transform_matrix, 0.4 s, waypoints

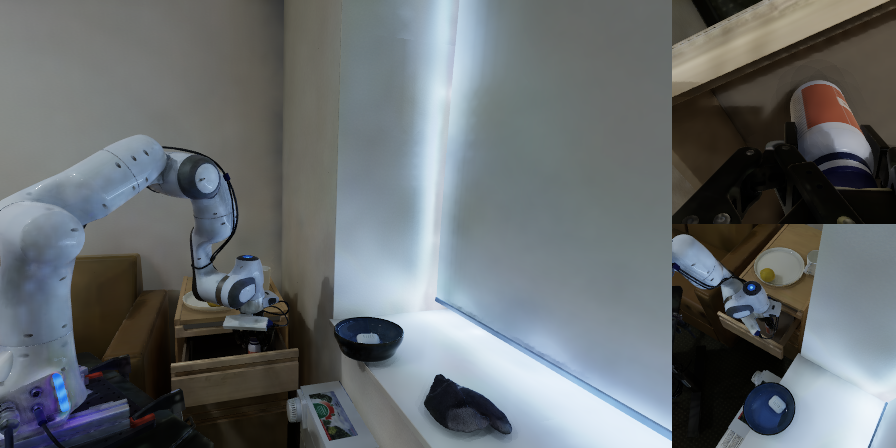R 612 118 98, 13 9 -99, -50 87 1, 49. Camera -203 -854 715, 78 61 -14, 62 -79 1
matrix: -0.857 -0.498 0.135 0.612 -0.491 0.867 0.086 0.118 -0.160 0.008 -0.987 0.098; gripper: 0.049

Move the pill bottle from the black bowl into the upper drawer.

matrix: -0.855 -0.495 0.153 0.618 -0.487 0.869 0.088 0.118 -0.177 0.000 -0.984 0.086; gripper: 0.016
